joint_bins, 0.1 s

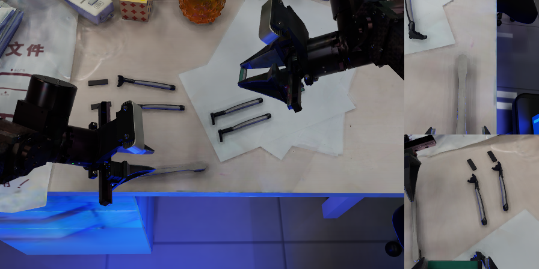R joints 8 103 82 -46 -55 -55, 368 -105 159, 6 84 -54, 97 -18 -17, 37. L joints -22 91 42 -3 46 46, 267 55 60, 8 -82 -56, -99 -10 0, 28. Camera -1 -1 697, 44 -5 -89, -1 -100 5

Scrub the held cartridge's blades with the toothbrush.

129 128 128 126 133 119 0 128 128 128 127 128 128 84
